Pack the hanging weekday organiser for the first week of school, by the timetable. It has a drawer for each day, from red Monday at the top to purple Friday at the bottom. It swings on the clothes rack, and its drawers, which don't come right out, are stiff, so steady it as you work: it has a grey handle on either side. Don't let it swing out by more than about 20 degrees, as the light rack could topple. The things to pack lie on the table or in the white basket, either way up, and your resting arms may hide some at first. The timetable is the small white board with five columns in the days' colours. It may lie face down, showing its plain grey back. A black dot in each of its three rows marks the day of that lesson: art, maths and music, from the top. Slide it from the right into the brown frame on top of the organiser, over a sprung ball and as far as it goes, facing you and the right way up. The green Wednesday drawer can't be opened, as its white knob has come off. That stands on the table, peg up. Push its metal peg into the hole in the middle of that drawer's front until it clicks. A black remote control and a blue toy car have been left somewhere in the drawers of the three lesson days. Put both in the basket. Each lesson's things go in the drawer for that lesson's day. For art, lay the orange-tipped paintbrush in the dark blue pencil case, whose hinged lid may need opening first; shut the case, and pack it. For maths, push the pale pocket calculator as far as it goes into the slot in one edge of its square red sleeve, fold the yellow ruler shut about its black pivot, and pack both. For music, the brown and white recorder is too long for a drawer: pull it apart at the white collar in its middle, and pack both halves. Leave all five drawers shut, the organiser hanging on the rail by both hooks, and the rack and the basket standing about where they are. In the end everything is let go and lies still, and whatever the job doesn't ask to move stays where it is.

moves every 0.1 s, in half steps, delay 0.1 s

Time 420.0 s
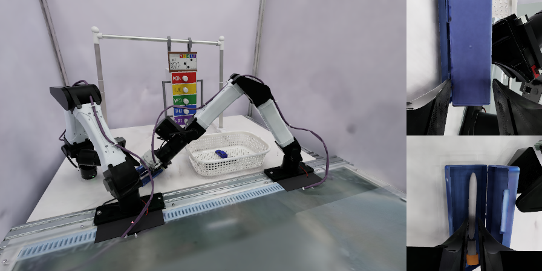C524 R444614406429568483432439540010 L436606405594525523529406484050

R502498494
R502500494
R503500497
hold
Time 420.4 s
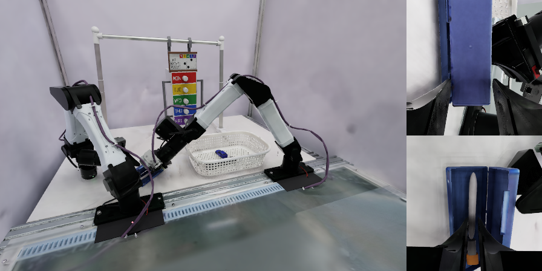C524 R444614406429568482432439540010 L436606405594525523529406484050

hold
R501500498500500500514
R501500498500500500509
R501498498500500500506
R504502501
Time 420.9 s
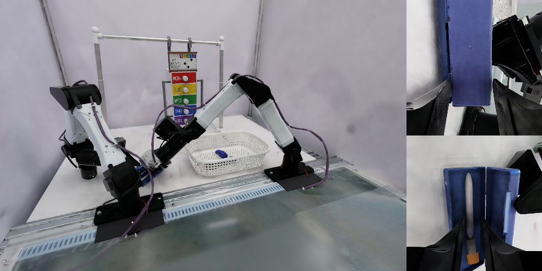C524 R444614406429568482432439540019 L436606405594525523529406484050

R504502501
hold
R503502500
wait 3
R515488494
R530474489
R543460484
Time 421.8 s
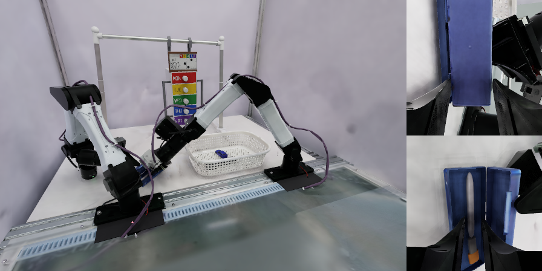C524 R444614406429568482431439540019 L436606405594525523529406484050

R551448477
R558434465
R566430456
R554440464
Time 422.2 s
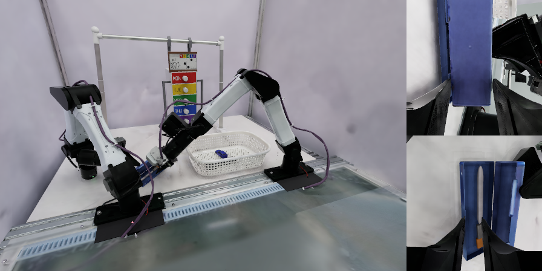C524 R453609402431569480430441539019 L436606405594525523529406484050

R553440469
R550448475500506503500
R556456477502506501500
R538462483
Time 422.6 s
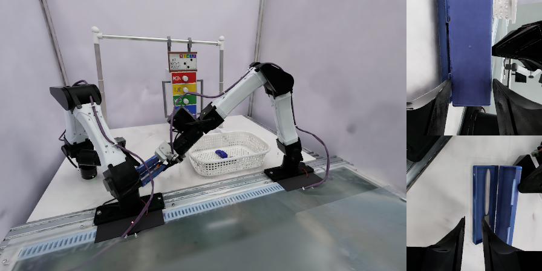C524 R461602397431569479429441539019 L436606405594525523529406484050

R521472491500506503500 L503504500508500512500
R507482501500506503500 L504504498515500523500
R506490505502506501500 L507504498521500537500
R500500500500500500500 L500500500500500500500
